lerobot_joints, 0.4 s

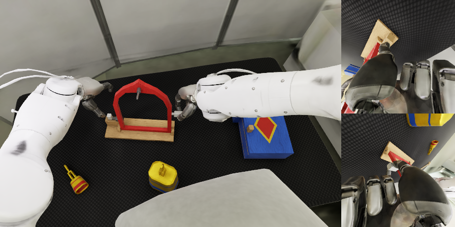R joints 121 -18 -57 89 -23 -4 -23, 507 -63 128, -17 32 -93, -92 28 27, 16, tips -41 -84 197, -38 -106 196, -20 -77 99, -1 -80 93, 17 -86 82. L joints 93 -17 -47 33 -77 2 24, 644 202 79, 1 -1 -100, 96 -30 1, 95, tips -60 45 198, -64 157 197, -21 76 101, -1 78 95, 16 83 83. Camera 176 45 780, 46 -11 -88, -23 -97 0
{"right_j1.pos": 120.9, "right_j2.pos": -17.6, "right_j3.pos": -57.4, "right_j4.pos": 88.6, "right_j5.pos": -22.9, "right_j6.pos": -4.3, "right_j7.pos": -22.6, "right_grip.pos": 16, "right_thumb_x.pos": -40.7, "right_thumb_y.pos": -83.7, "right_thumb_z.pos": 196.7, "right_index_x.pos": -37.9, "right_index_y.pos": -105.7, "right_index_z.pos": 196.4, "right_middle_x.pos": -19.9, "right_middle_y.pos": -76.7, "right_middle_z.pos": 99.2, "right_ring_x.pos": -0.7, "right_ring_y.pos": -80.0, "right_ring_z.pos": 92.8, "right_little_x.pos": 16.9, "right_little_y.pos": -86.5, "right_little_z.pos": 81.7, "left_j1.pos": 92.8, "left_j2.pos": -17.5, "left_j3.pos": -46.8, "left_j4.pos": 33.0, "left_j5.pos": -77.3, "left_j6.pos": 2.4, "left_j7.pos": 23.8, "left_grip.pos": 100, "left_thumb_x.pos": -60.0, "left_thumb_y.pos": 44.6, "left_thumb_z.pos": 198.4, "left_index_x.pos": -63.5, "left_index_y.pos": 156.9, "left_index_z.pos": 197.3, "left_middle_x.pos": -21.2, "left_middle_y.pos": 75.5, "left_middle_z.pos": 101.0, "left_ring_x.pos": -0.8, "left_ring_y.pos": 77.6, "left_ring_z.pos": 94.8, "left_little_x.pos": 16.4, "left_little_y.pos": 83.3, "left_little_z.pos": 83.3}

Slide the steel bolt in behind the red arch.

{"right_j1.pos": 122.1, "right_j2.pos": -15.9, "right_j3.pos": -60.0, "right_j4.pos": 88.8, "right_j5.pos": -21.1, "right_j6.pos": -6.2, "right_j7.pos": -20.6, "right_grip.pos": 0, "right_thumb_x.pos": -40.5, "right_thumb_y.pos": -83.8, "right_thumb_z.pos": 196.6, "right_index_x.pos": -37.8, "right_index_y.pos": -105.4, "right_index_z.pos": 196.3, "right_middle_x.pos": -19.9, "right_middle_y.pos": -76.7, "right_middle_z.pos": 99.2, "right_ring_x.pos": -0.7, "right_ring_y.pos": -79.9, "right_ring_z.pos": 92.8, "right_little_x.pos": 16.9, "right_little_y.pos": -86.5, "right_little_z.pos": 81.7, "left_j1.pos": 95.8, "left_j2.pos": -19.3, "left_j3.pos": -47.3, "left_j4.pos": 32.7, "left_j5.pos": -77.6, "left_j6.pos": 4.0, "left_j7.pos": 27.1, "left_grip.pos": 100, "left_thumb_x.pos": -60.0, "left_thumb_y.pos": 44.6, "left_thumb_z.pos": 198.3, "left_index_x.pos": -63.5, "left_index_y.pos": 156.9, "left_index_z.pos": 197.3, "left_middle_x.pos": -21.2, "left_middle_y.pos": 75.5, "left_middle_z.pos": 101.0, "left_ring_x.pos": -0.8, "left_ring_y.pos": 77.6, "left_ring_z.pos": 94.8, "left_little_x.pos": 16.4, "left_little_y.pos": 83.3, "left_little_z.pos": 83.3}
